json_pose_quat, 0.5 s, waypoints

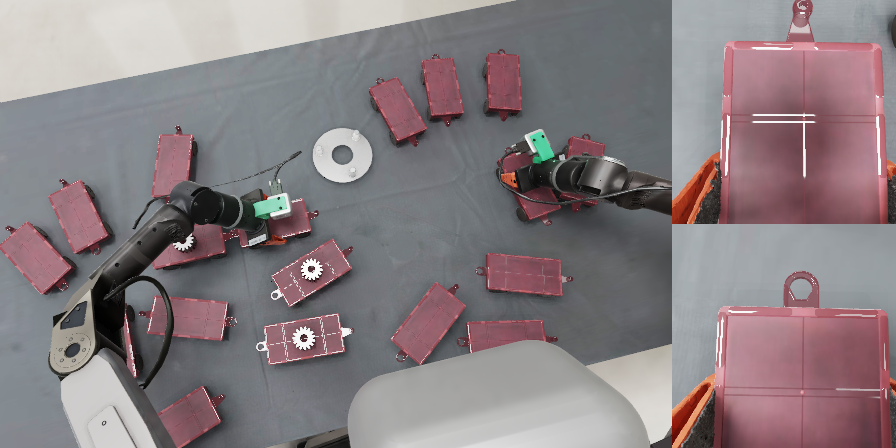R 482 -414 36, 50 6 -86, 12 -99 0, 75. L 508 134 34, -2 -50 -86, -100 4 0, 75. Camera 214 82 923, 28 -8 -96, -26 -97 0
{"right": {"position": [0.482, -0.414, 0.036], "rotation": [0.015, -0.963, -0.058, -0.262], "gripper": 0.075}, "left": {"position": [0.508, 0.134, 0.034], "rotation": [0.188, 0.671, -0.695, 0.179], "gripper": 0.075}}

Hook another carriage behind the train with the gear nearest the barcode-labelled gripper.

{"right": {"position": [0.481, -0.394, 0.060], "rotation": [0.020, -0.964, -0.066, -0.257], "gripper": 0.062}, "left": {"position": [0.507, 0.135, 0.032], "rotation": [0.190, 0.671, -0.695, 0.175], "gripper": 0.061}}
